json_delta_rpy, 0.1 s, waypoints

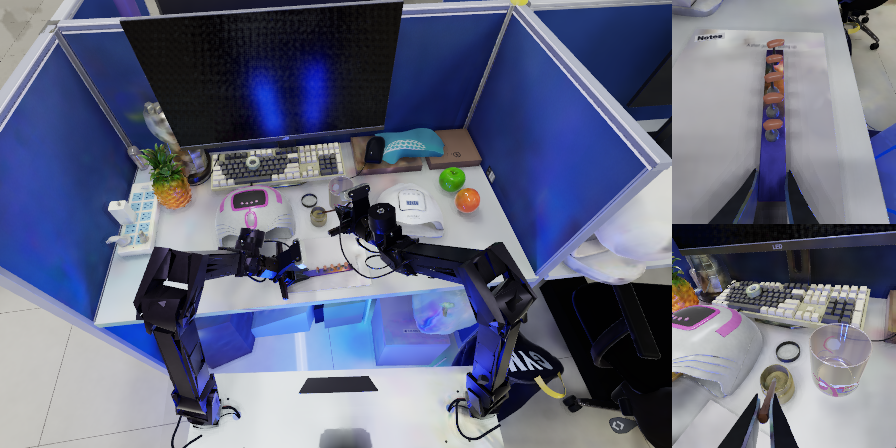R 459 -4 141, 77 56 -30, 54 -83 -17, 6. L 334 92 15, 12 -80 -59, -99 -15 1, 18. Camera -103 26 886, 57 -2 -82, -3 -100 0

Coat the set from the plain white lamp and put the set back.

{"right": {"position": {"x": -5.1, "y": -3.1, "z": 16.2}, "rotation": {"roll": 0.4, "pitch": 0.0, "yaw": 0.0}, "grip": 0.00}, "left": {"rotation": {"roll": 0.8, "pitch": 0.2, "yaw": -0.2}, "grip": 0.00}}
